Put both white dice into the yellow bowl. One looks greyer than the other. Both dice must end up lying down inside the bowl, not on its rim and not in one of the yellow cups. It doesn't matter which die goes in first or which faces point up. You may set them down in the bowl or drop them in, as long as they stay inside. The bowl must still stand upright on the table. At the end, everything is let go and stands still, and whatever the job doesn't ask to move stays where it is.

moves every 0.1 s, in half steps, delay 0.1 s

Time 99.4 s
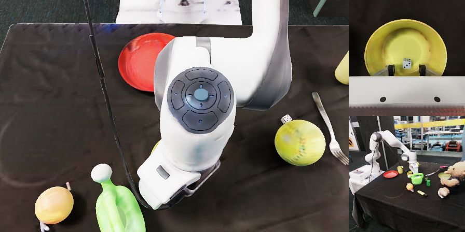C563 R508627282500600499428499431045e510517386

R587404562479524480500
R625412592473530474500
R653444616467536470500
R664474631463538467500
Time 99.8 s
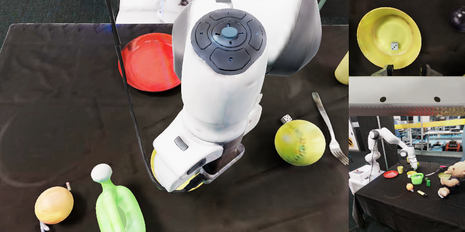C563 R519614285505599487420496440047e511511396

R659502630465538471500
R647520627464538475500
R628530611470532479500
R602530589477526485500
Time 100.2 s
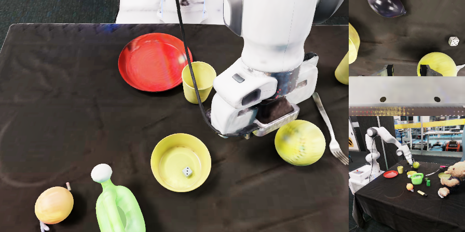C563 R546613301514593465410498456047e514506409

R566524564486516491500
R553524548493512494500
R550526538496508495500
R538522526499506496500
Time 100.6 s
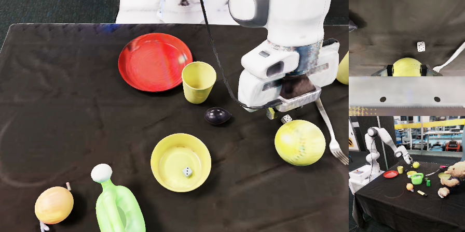C563 R560618312515589456407498464047e516506410

R534530516
R535534508
R529532497
R523530489
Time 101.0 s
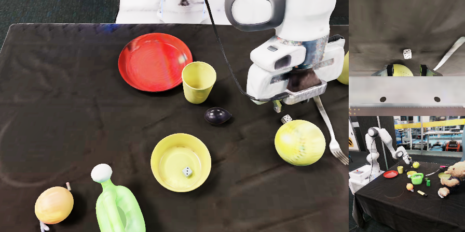C563 R565621317516588456406499465047e517506409

R513520484
R506514483
R502508484
R501504487
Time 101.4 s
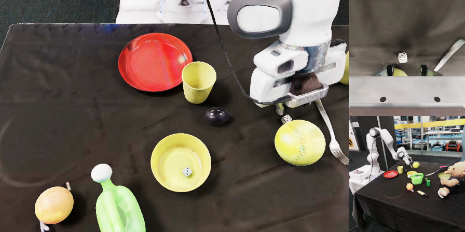C563 R567624316516589456406500465047e518507406

R502502488
R503502490
R503504490
R503504490
R503504490
R500504489
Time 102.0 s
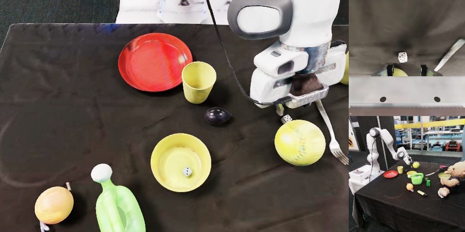C563 R567624316516589456406500465047e518508405

R500504489
R500504489
R502504488
R503504490
R501504491
R502504493
R502502493
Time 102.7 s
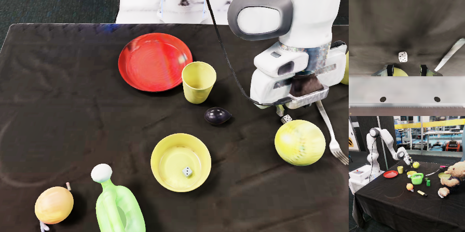C563 R567624316516588456406500465047e519508405

R502502493
R502502493
R502502493
R502502493
R502502493
R500504496
R500504496
R500502496
R500502496
R500502496
R502514493
R503524490
R504532488
R506528487
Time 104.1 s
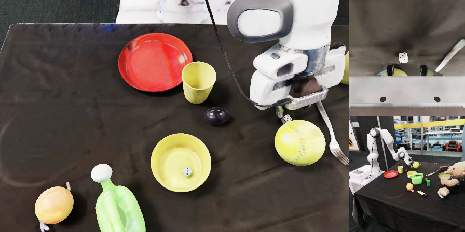C563 R567625315516588456406500465047e519508404

R505526485
R506522487
R506520487
R504520488
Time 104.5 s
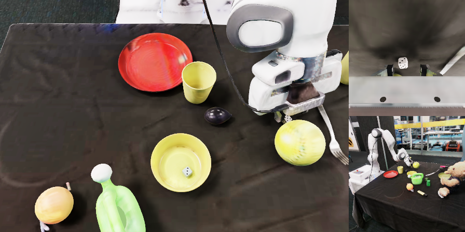C563 R567629314516589456406500466047e522510400

R504520488
R504516490
R503512492
R503506492
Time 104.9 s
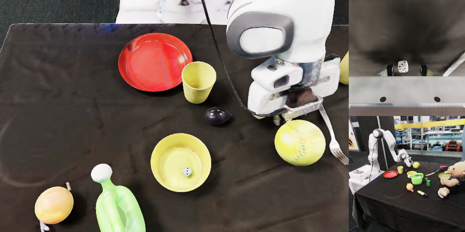C563 R567631314516589456406500466047e524512398

R502502495
R502500495
R500500496
R500500496
R500500496
R500500496
R500500496
R500500496
R500502496
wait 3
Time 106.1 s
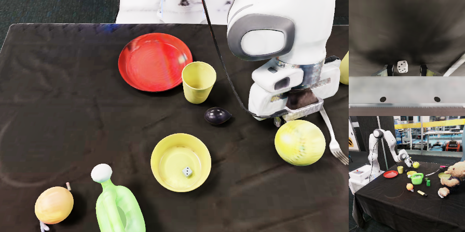C563 R568632313516588456406500466047e525512398

R500502500500500500460
R500500500500500500460
R500500500500500500467
R502500499500500500485
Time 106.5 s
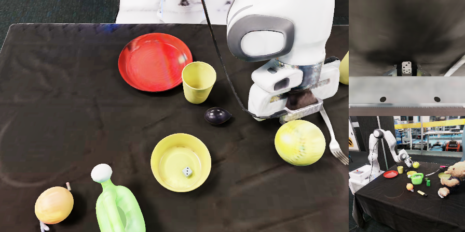C563 R568632313516588456406500466016e525512398

R502500499500500500485
R502500499500500500485
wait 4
R495488504
R488476509
R458450508
R428428509
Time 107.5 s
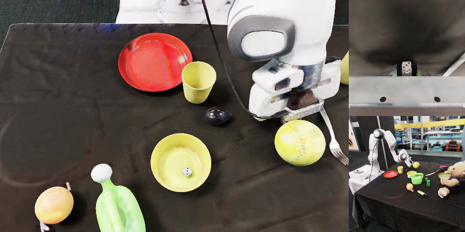C563 R568632313517588456406501466016e524512398

R422432516
R409434521498498507490
R410444527501498508490
R416450521502498510490
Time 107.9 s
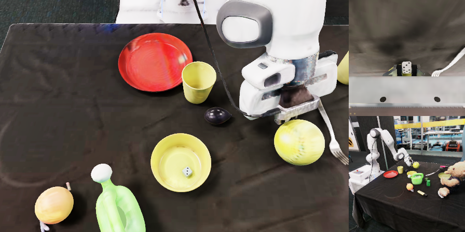C563 R560623309518587455406502467016e517509403

R418456522504496509490
R429464526505496507490
R400458518504496505490
R374448509503496503490
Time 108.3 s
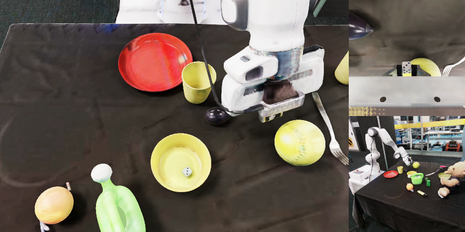C563 R549618308516588454405500467016e515506410

R346446492503494503490
R336448481504496500490
R342466466504494499490
R354486452503494497490
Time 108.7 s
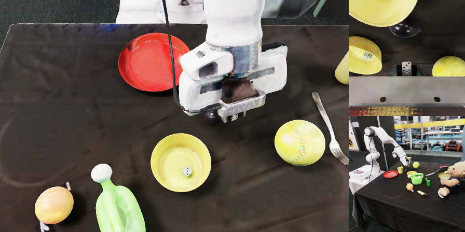C563 R523611303513588455405498468015e511504414

R385518442503494497490
R409546433503494497490
R442572430503494497490
R466588432504494499490
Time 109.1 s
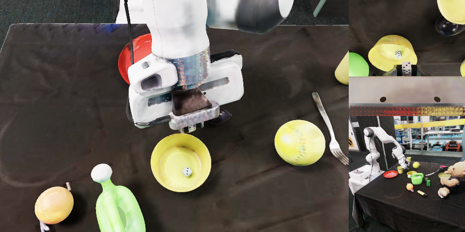C563 R506613296514588455405499467015e510506408

R486584443
R499574453
R505552468e518530443
R505532479e514520464
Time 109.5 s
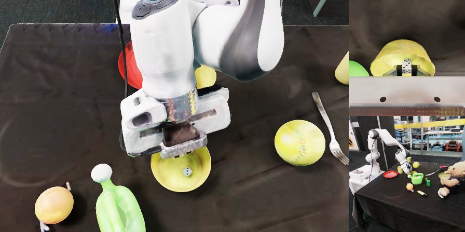C563 R505624289514589457406499467015e512511396

R502514488
R503502497
hold
R500496504
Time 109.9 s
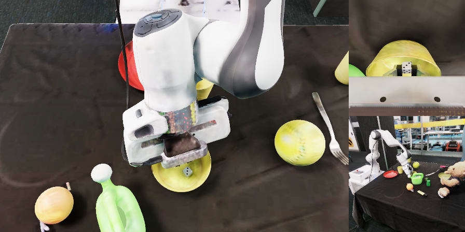C563 R505627286514589457406498467015e514514392

R500498504
R500498506
R502498506
R502498506
R502498506
R502498506
R500500506
R500498506
R501498504
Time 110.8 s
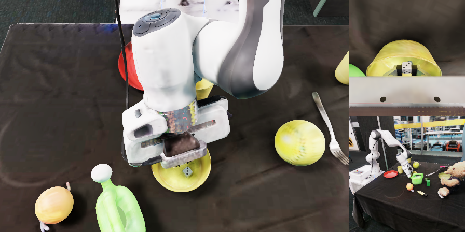C563 R505627286514589456406499467015e514514392

R501498504
R503498503
R501498504
R501498504
R501498504
R501498504
R501498504
R501496504
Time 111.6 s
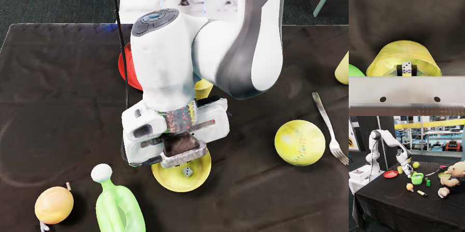C563 R505627286515589457406499466015e514514392

R501496502
R501496502
R501496502
R501496504
R499484509499500498521
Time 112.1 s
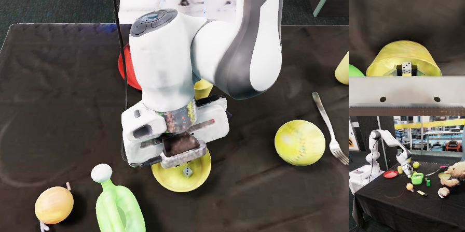C563 R505627286515589457406499465015e514513392

R496470517499500498521
R490434534499500498516
R485404553
R484390569
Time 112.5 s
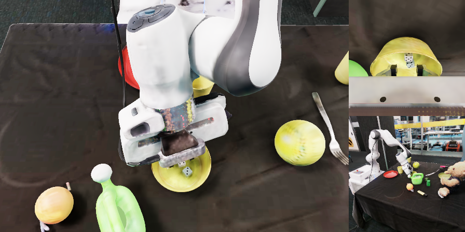C563 R504623286515588456406499465035e513512395

R488388578
R495412573
R499438563
R503468546
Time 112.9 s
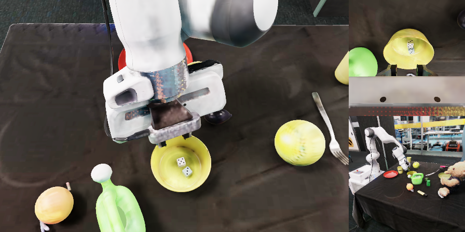C563 R500607293517588455407499464035e508506409

R505490530
R504500520
R504504516
R503502514
